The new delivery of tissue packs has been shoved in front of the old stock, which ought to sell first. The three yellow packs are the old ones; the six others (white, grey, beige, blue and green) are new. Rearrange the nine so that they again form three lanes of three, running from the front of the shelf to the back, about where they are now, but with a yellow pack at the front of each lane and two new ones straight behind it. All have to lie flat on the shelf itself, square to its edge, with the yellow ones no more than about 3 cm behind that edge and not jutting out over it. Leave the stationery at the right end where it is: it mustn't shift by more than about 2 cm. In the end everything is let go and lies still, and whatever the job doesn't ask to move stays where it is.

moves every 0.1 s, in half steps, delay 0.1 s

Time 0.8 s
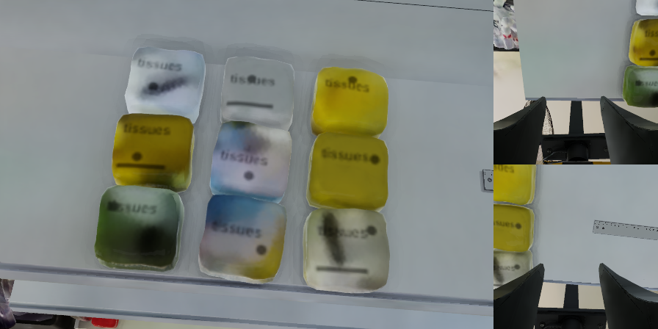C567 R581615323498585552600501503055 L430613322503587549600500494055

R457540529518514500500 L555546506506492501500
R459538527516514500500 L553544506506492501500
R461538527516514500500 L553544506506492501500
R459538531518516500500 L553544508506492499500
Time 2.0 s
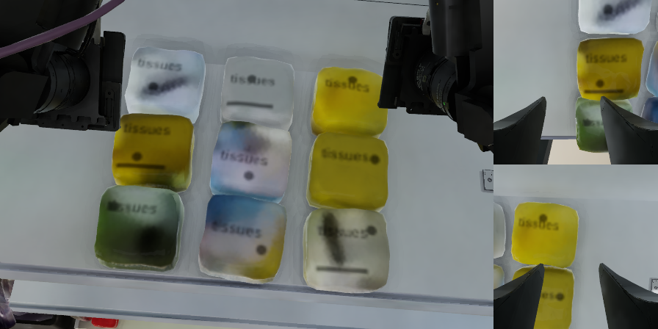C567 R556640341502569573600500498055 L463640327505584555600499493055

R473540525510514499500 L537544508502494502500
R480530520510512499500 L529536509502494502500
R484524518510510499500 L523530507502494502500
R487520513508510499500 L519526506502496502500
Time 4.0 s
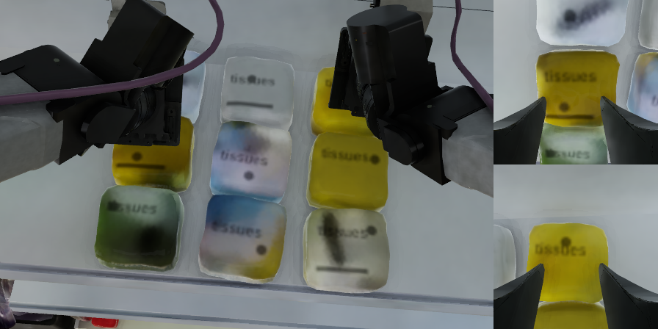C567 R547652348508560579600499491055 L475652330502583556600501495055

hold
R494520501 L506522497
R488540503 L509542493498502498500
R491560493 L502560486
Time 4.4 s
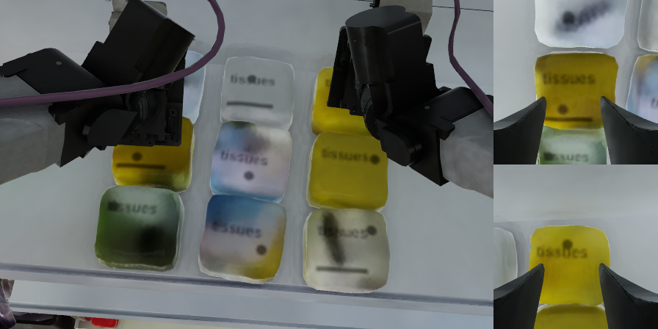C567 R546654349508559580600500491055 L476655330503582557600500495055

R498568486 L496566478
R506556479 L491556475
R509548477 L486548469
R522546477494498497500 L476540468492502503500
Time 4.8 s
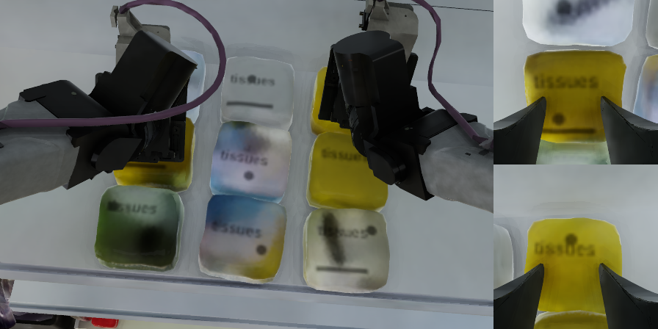C567 R545660348508556582600501490055 L476661329504580560600499495055

R530542481490498497500 L466538468488502503500
R557540486485496496500 L440536468485504506500
R583538489485496494500 L418536469483506506500
R579540487483496494500 L424536472483506508500
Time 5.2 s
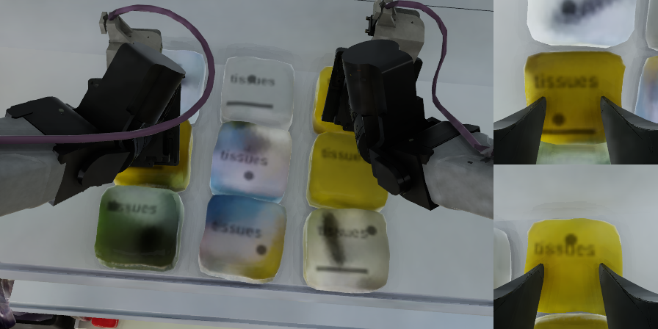C567 R550660350507553584599504489055 L472661329506578563600496496055

R580544477481492492500 L418540471483510510500
R581546473481488492500 L412542470481512510500
R591544472483488492500 L402540471481510510500
R589546468481488492500 L398542471481512510500
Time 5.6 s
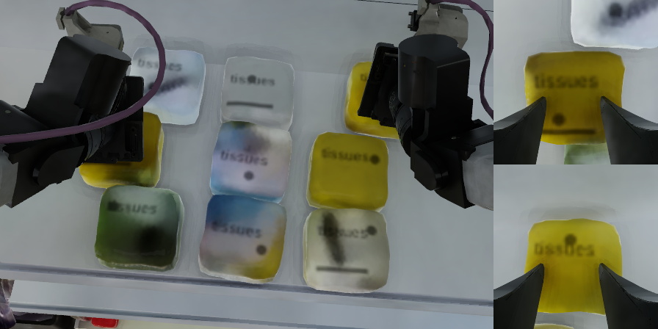C567 R561660351507553584599503489055 L462660330505577563600496496055

R583546465481486492500 L402544467481512508500
R570546464481486494500 L410544466481512508500
R564546457481486494500 L412544466481512506500
R559546449481486496500 L412544466481512506500
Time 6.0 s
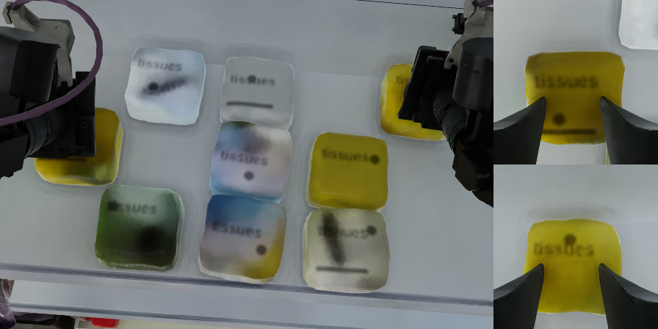C567 R574660350505553584600503492055 L447660331505578563600497496055

R549546432477488495500 L426542464481512506500
R535546420471490495500 L445544462481512506500
R513544402464490498500 L471528477482510504500
R498546390456490499500 L483512494486508504500
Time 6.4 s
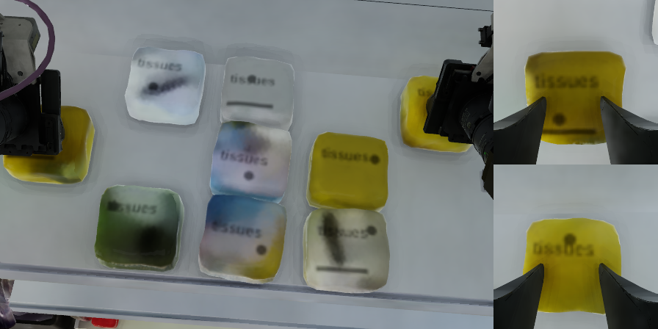C567 R580660343504558581600501494055 L438661332506578562600498494055

R494546410462490500500 L490508497488506503500
R491546419464492502500 L492496503494506503500
R488546413462492502500 L492486505496504500500
R487544403458492503500 L493476511500504500500
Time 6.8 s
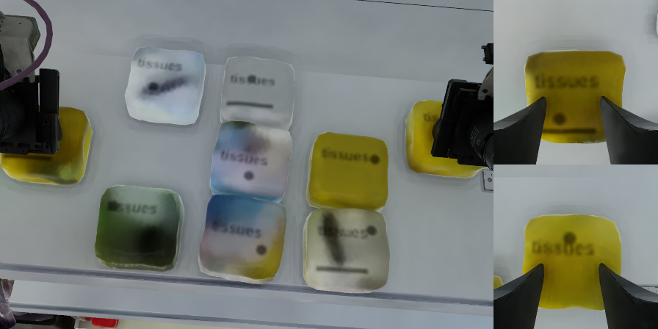C567 R581660334504566575600500494055 L438661331506580560600499493055

R483546401456492503500 L496466517
R484546393456492503500 L498448518504504498500
R485544383458494505500 L498430520506504497500
R486544377460494504500 L501414524510504497500
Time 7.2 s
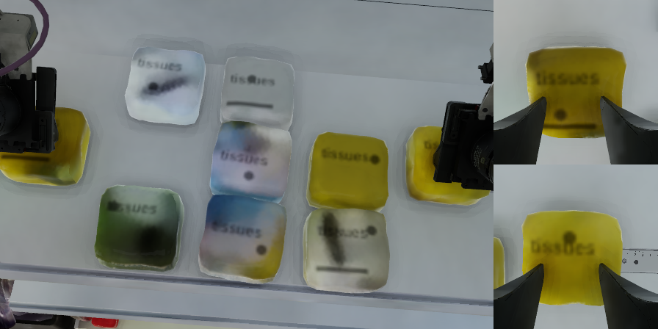C567 R579661321503577564600499496055 L437659330505583556600499493055

R488546373462494504500 L501424526514504496500
R489546370462494502500 L501438524516504498500
R489546370464496502500 L500452518512504499500
R491544370464496502500 L500458516512504497500
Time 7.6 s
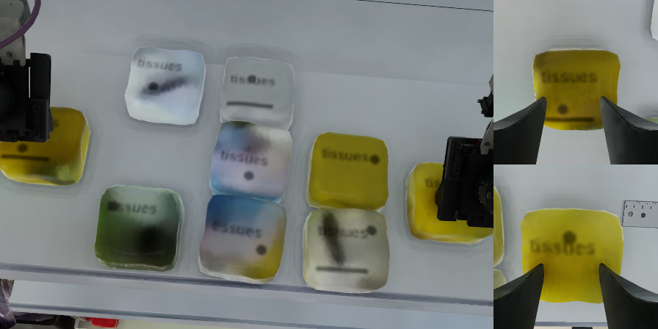C567 R577661307502583556600500497055 L437655331505583556600499493055

R493542370464498504500 L502458518512504497500
R496540396468498504500 L502458520512504497500
R497538416474498503500 L500464516510504499500
R498538426476498503500 L501478508506504497500
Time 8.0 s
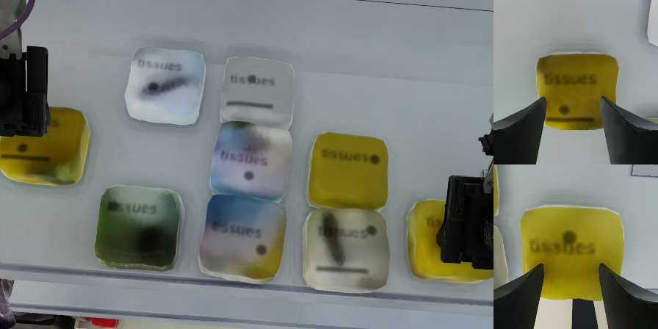C567 R577661295501586551600500498055 L437650333505580560600499493055

R496522460484498502500 L502492502
R493506495492498501500
R493486513500498500500
R494470519506498501500
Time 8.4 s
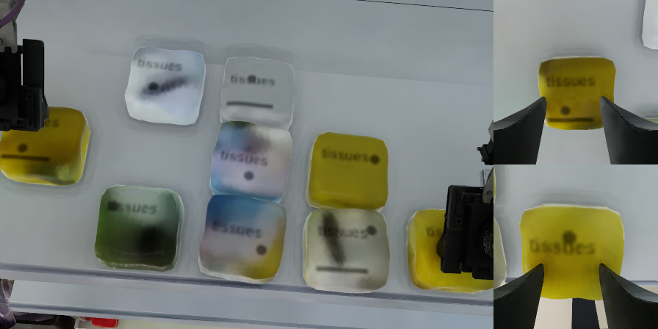C567 R577662294501587549600500498055 L437649333507580560600498491055

R495458527512498503500
R495460525512498503500
R496454521510498501500
R496450517508498501500
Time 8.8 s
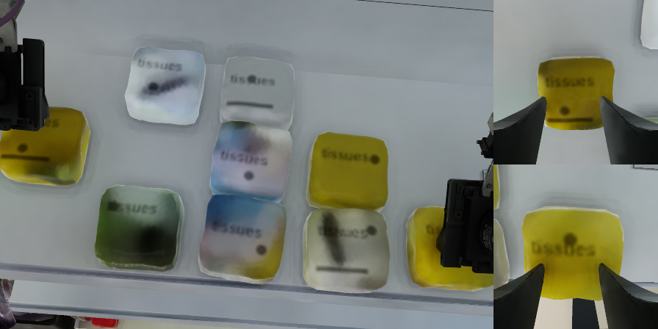C567 R576660295501586550600500498055 L437649334507580560600498491055

R496446515508498501500
R495452513506498501500
R497456510506498501500
R497456510506498503500
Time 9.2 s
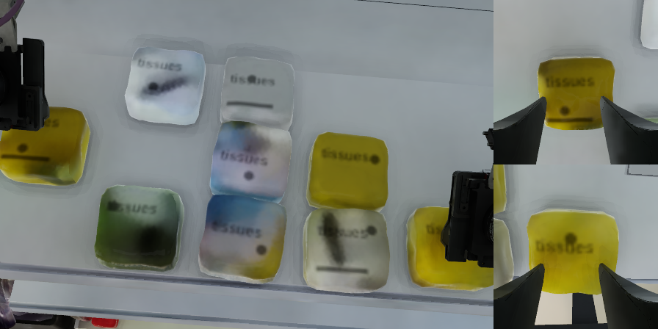C567 R576655296502586551600499498055 L437649334507580560600498491055

R497456508506498503500
R495456511506498503500
R495462511506498503500
R497468508506498503500
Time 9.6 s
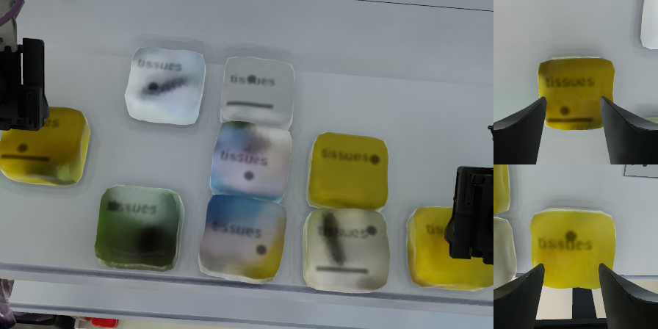C567 R576652296502586551600499498055 L437649334507580560600498491055

R497474506506498501500
R497474506506498503500
R497474506506498503500
R497474506506498503500
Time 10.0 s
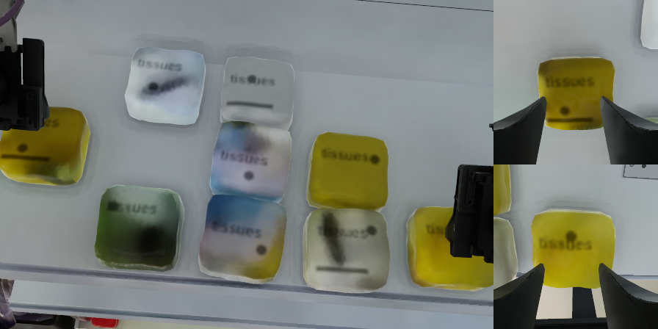C567 R576652296502586551600499498055 L437649334507580560600498491055

R495478507506498503500
R496486504
R496494500
hold
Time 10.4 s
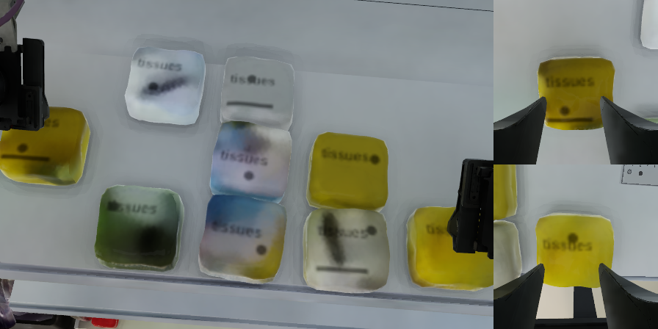C567 R576649297501585553600500498055 L437649334507580560600498491055

hold
hold
hold
hold
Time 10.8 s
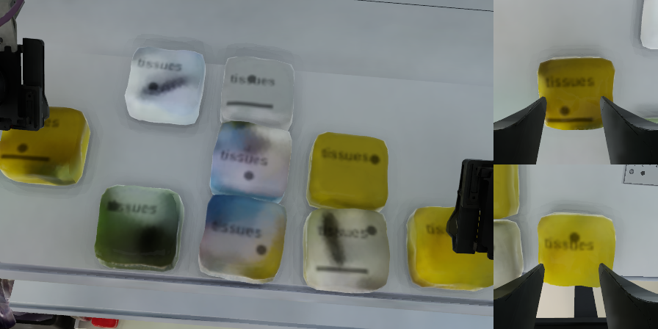C567 R576649297500585553600501499055 L437649334507580560600498491055

R491496507 L511498491
R483492514500502498500 L522492481496498500500
R465490528 L542486463494498501500
R456492537498510498500 L559478455494498503500
R456494539500514498500 L560470459498496502500
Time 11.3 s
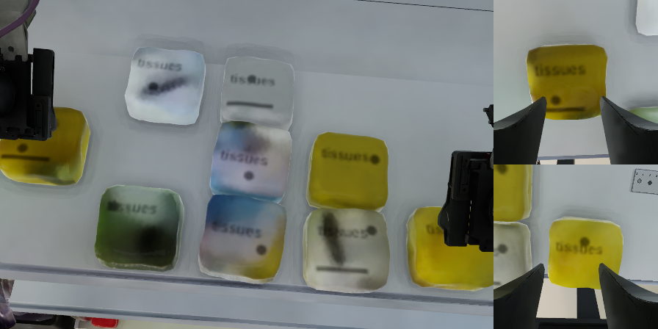C567 R570647300498585552600500503055 L443650327508584554599498489055

R455496545502516500500 L558472461500492502500
R449494550506518499500 L558480457498490500500
R446498552504518500500 L559486453498490500500
R446506552504518500500 L561492453498488500500
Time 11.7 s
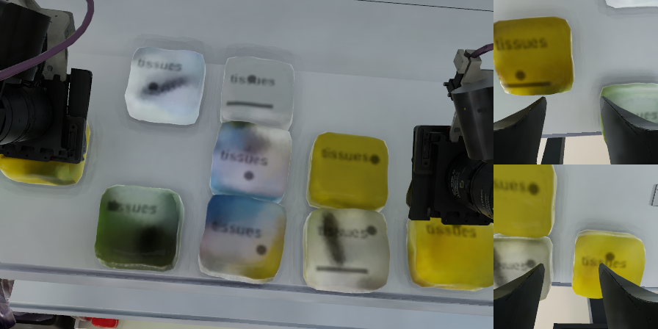C567 R561647307500586551600500500055 L454648319507587549599499488055

R446510554506518499500 L561496453498488500500
R448514552504516500500 L559500453498488500500
R453516546504516500500 L554508460498488500500
R462518538504514500500 L545514467498488502500
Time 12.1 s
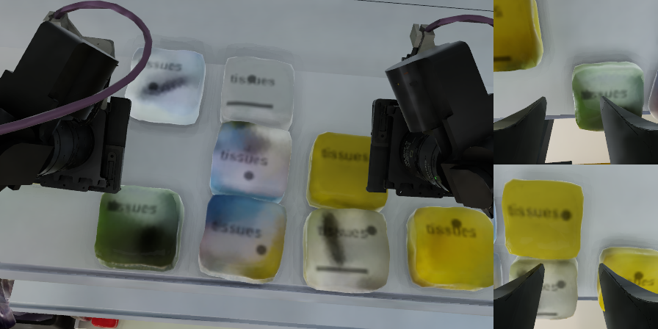C567 R551648314502586551600500497055 L464648310507589545599499488055

R469516532506514497500 L535516472496488502500
R475516529504512498500 L528514477498490502500
R479514527504510498500 L524510483500490502500
R484512522504510498500 L519510486500492504500
